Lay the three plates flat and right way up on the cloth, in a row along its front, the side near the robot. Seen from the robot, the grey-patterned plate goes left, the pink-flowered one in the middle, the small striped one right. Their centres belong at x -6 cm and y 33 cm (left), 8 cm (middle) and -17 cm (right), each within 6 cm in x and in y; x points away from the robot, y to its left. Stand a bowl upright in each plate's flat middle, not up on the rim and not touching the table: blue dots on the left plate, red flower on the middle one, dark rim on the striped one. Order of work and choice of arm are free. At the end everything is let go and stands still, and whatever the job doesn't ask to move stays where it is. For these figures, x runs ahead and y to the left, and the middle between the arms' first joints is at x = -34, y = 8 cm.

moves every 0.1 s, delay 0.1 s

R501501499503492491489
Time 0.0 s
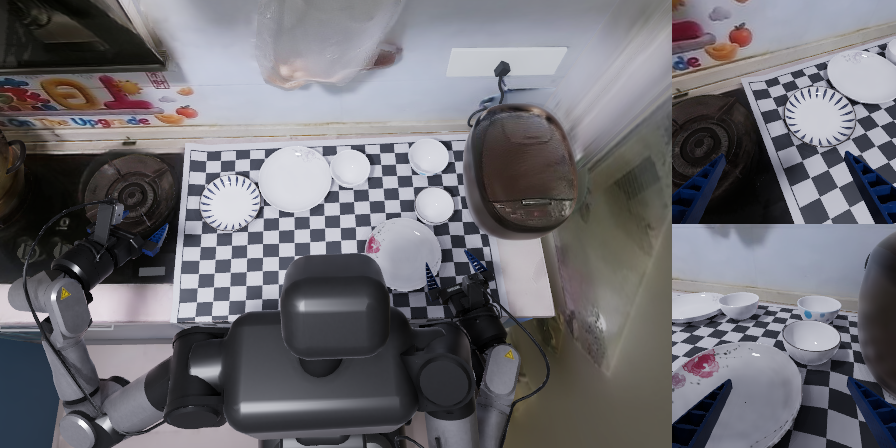C570 R564776327470525592595497532101e559744205 L383747342529557577594498466101e377741237

R501502497506483483489
R504502498508480480482
R505503498509479479487e533504514
R504503498509479478482e534502515
R504505497507479478488
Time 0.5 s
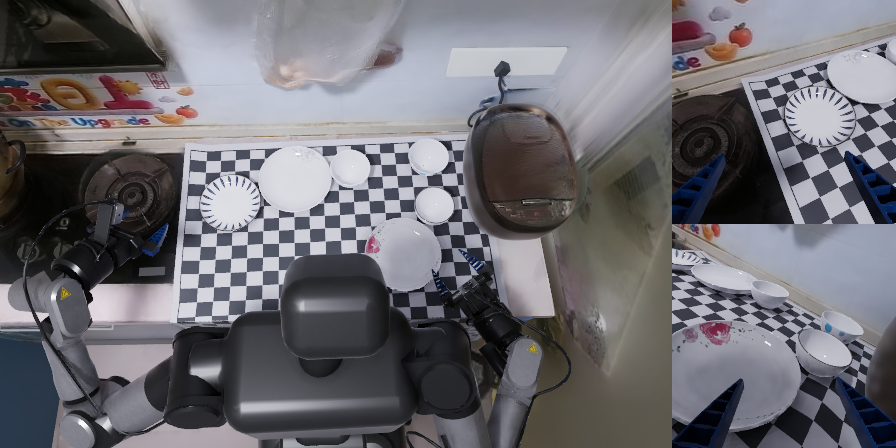C570 R564778325448526581570459558075e569746211 L383747342529557577594498466101e377741237

R504504498508479479484
R504505498508479478490
R504506498508478478486
R504506498508478478490
R504506498508479478487
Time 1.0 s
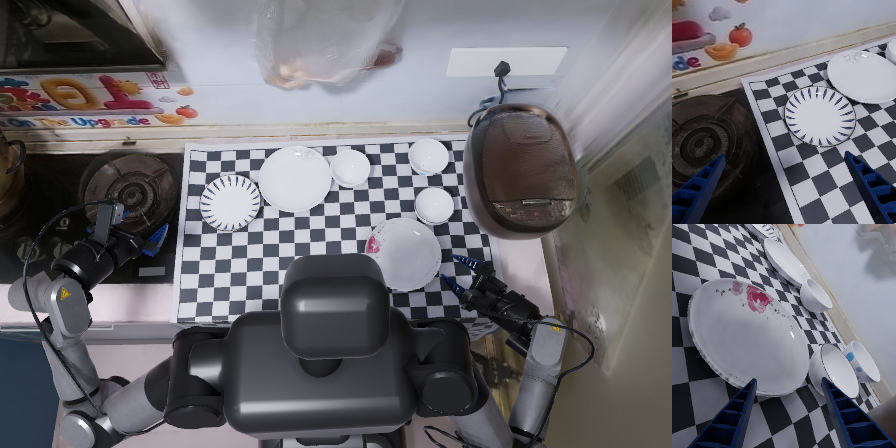C570 R565781323432539562522430568052e583745220 L383747342529557577594498466101e377741237

R503506497508479479491
R504507497508478479489e529481514
R504508498508478478493e529476513
R503511495507479478490
R503510495508479478493
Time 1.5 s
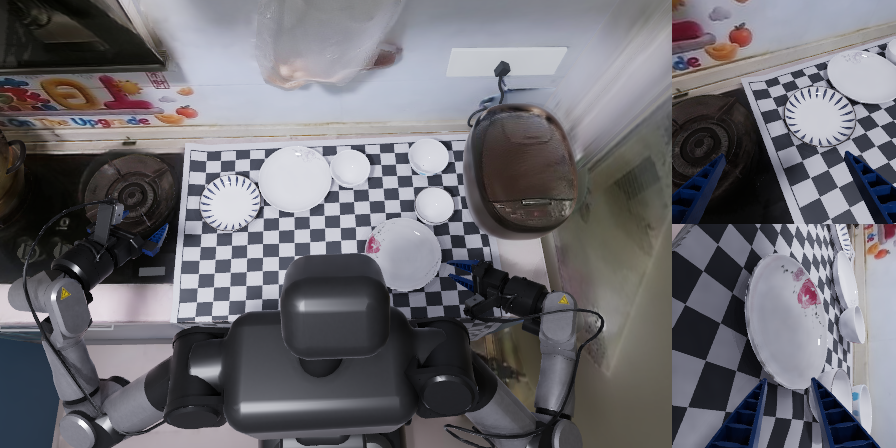C570 R568785321431558543468422553036e595738228 L383747342529557577594498466101e377741237

R502509496508479479491e519478511
R502509497507479480495e519474510
R500507496503488488500
R499502499500497497500
hold
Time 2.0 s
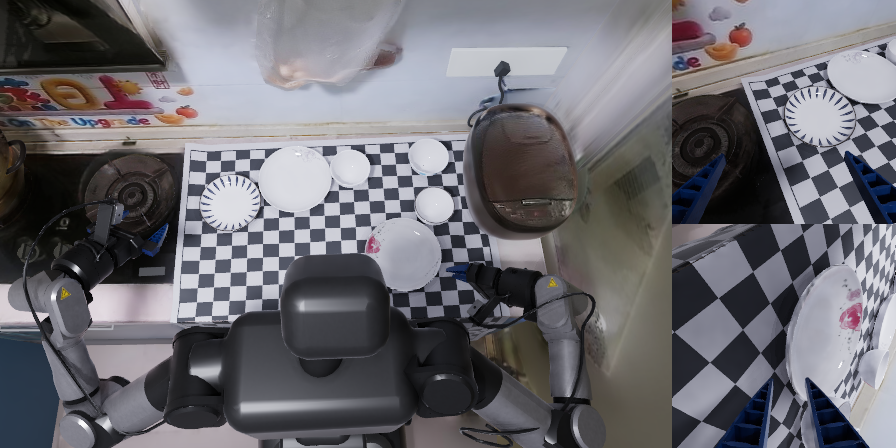C570 R568789320437571533437429532028e601732232 L383747342529557577594498466101e377741237

hold
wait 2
R490507506
R481513512
R476517513
R477520513
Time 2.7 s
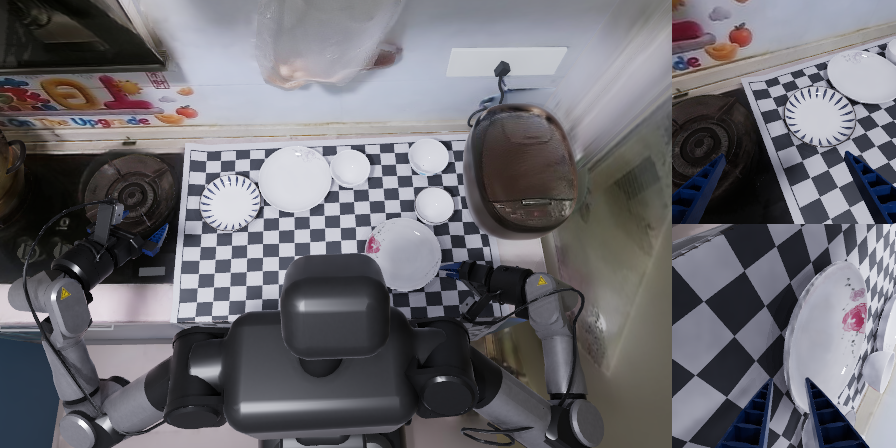C570 R563793323437571532438430534028e601734234 L383747342529557577594498466101e377741237

R482516509
R487510506
R494504503501499500472
R498501502501499500472
R500499501501500500485
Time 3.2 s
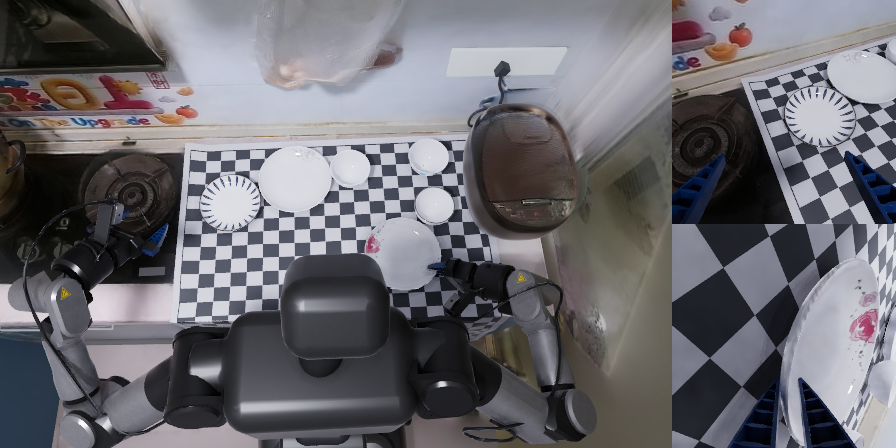C570 R558798326437571532437429533007e600737237 L383747342529557577594498466101e377741237

R500499501500500500494
R500499501500500500494
R499499501501500500494
hold
hold
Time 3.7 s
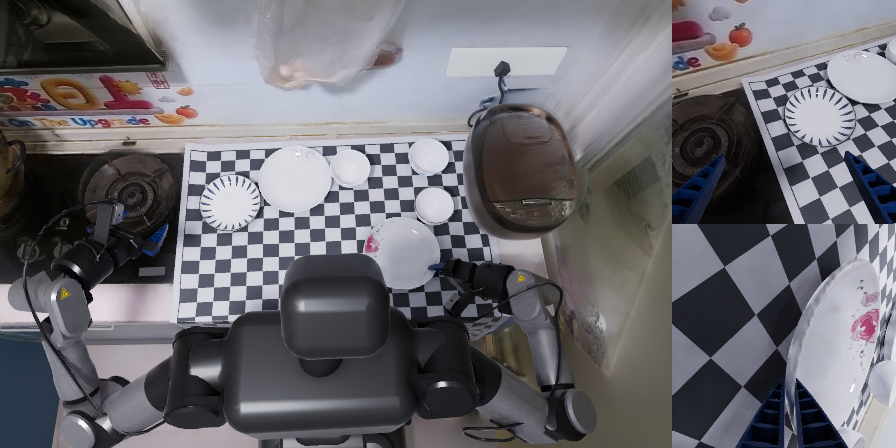C570 R558799326437571532437429533007e600737237 L383747342529557577594498466101e377741237

R500498501
R500498501
R500498501
R499498501
R499498501
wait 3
R498489501500499500494
R495479501500497500494
R480475503500489500494
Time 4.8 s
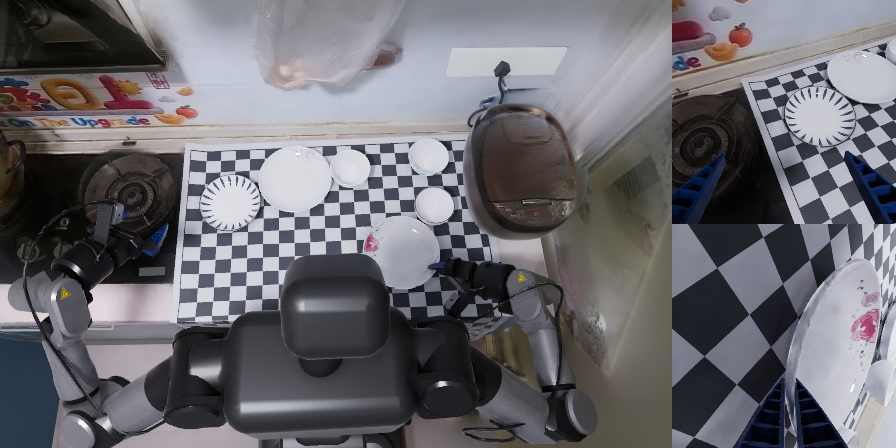C570 R557794326436570531437429531007e602736241 L383747342529557577594498466101e377741237

R467476505500482500494
R451480508501475500494
R442485510501472499494
R435489511500475500494
R435491513501478500494e497503570
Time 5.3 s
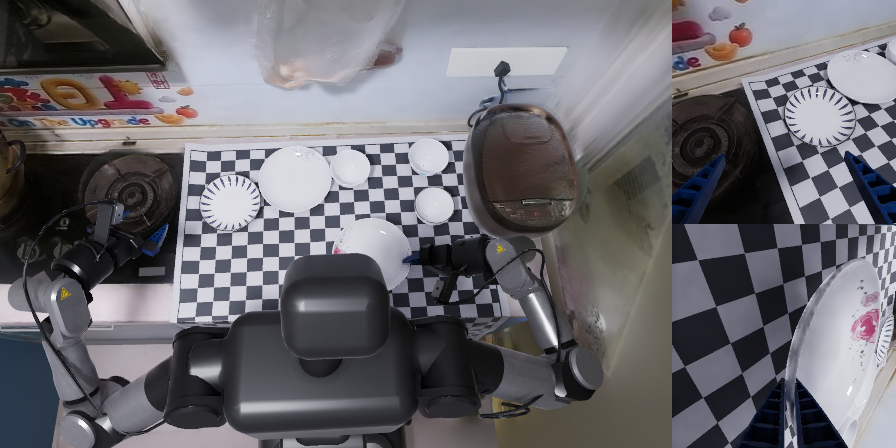C570 R532786328429571504430429506007e605736261 L383747342529557577594498466101e377741237

R438498512501483500494e489507563
R442503512501487499494
R457512509501492500494
R473519506501495501494
R490526503
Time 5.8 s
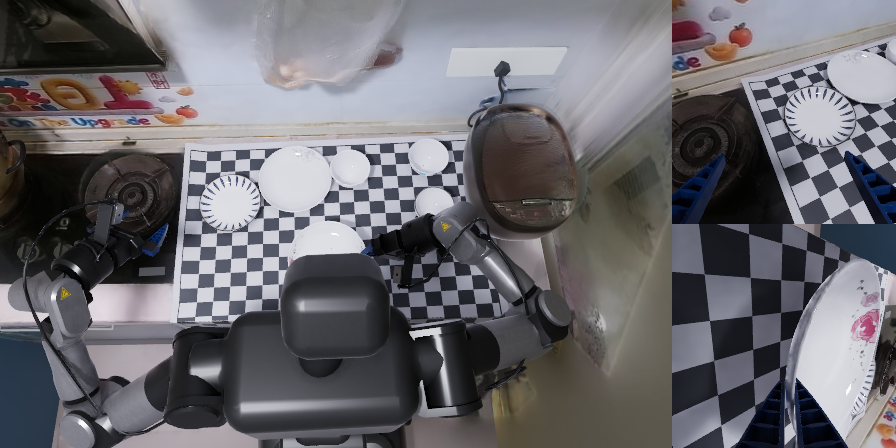C570 R509790331430571491430429491007e598741283 L383747342529557577594498466101e377741237

R496527501e495506501
R500520500e499502500
R501513499
R501506501500500499520
R500503500500500500520
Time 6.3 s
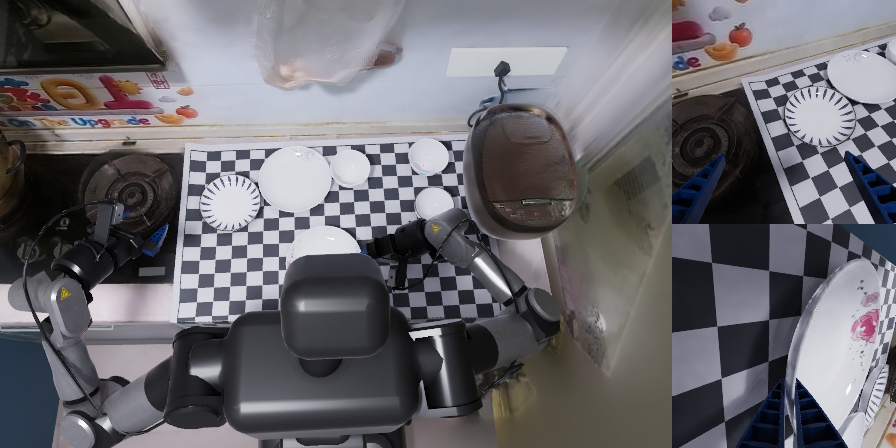C570 R507798331430571491430429491010e596744284 L383747342529557577594498466101e377741237

R500501500500500500515
R501502500
R502502500
R502502499
R502502499
R502503500
R502502500
R502502500
R501502500
R501502499
R502502499
R502502500
R502503500
R502503500
R502502500
R502502500
R502502499
R501502499
R501502500
R502502500
R502502500
R502503500
R502503500
R502503500
R501502499
R501502499
R501502499
R501502499
R501502499
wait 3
R511490501
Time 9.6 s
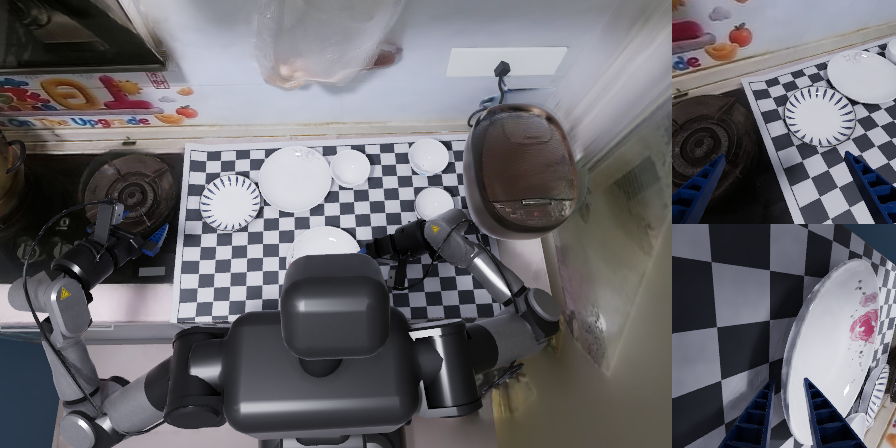C570 R507798331430570491430429491025e597744284 L383747342529557577594498466101e377741237

R522479502
R518476507501501500500
R508479509501503500500
R482484515501506501500
R462488522501509501500
